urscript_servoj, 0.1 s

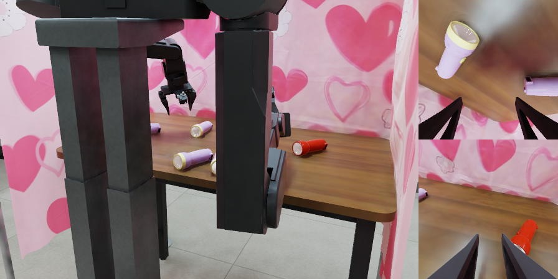R joints 4 3 7 -105 5 3 26, 445 -150 96, 96 13 -26, 16 -98 13, 33. L joints 70 -32 -83 77 -31 -73 0, 542 227 89, 30 6 -95, -64 75 -15, 77. Camera -569 -399 377, 87 40 -30, 42 -91 0
servoj([0.0720, 0.0494, 0.1300, -1.8346, 0.0849, 0.0526, 0.4515]) # right
rq_move(170) # right
servoj([1.2254, -0.5660, -1.4545, 1.3387, -0.5407, -1.2741, 0.0064]) # left
rq_move(59) # left

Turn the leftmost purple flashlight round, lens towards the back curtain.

servoj([0.0713, 0.0460, 0.1686, -1.8279, 0.1068, 0.0510, 0.4314]) # right
rq_move(185) # right
servoj([1.3580, -0.5512, -1.7289, 1.3150, -0.6987, -1.1769, 0.3160]) # left
